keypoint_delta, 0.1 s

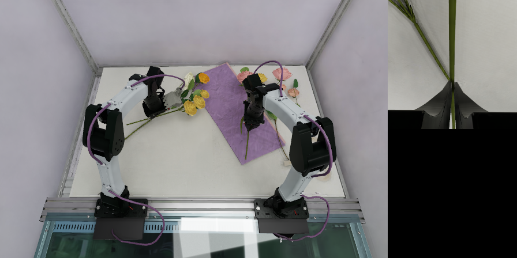R 214 856 488, 0 98 21, -99 -3 11, 4. L -199 861 550, 10 99 13, 32 9 -94, 4. Camera 950, -2 87 49, 100 2 0

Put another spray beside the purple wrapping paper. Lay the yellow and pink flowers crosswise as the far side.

R462490482508499500518500503 L473495532507500500514501493
